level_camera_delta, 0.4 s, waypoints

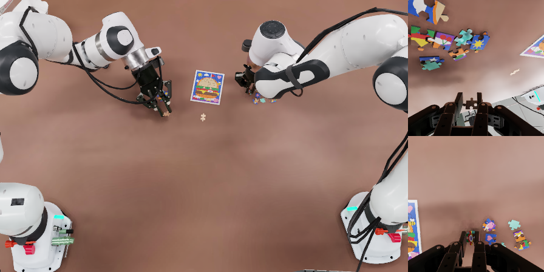R 166 1276 645, -6 100 0, 99 6 -11, 17. L -133 1259 554, 45 59 -67, 89 -31 32, 23. Camera 1302, 0 94 34, 100 0 0

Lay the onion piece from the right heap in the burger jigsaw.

R500499499500499500499 L491521499483473533499
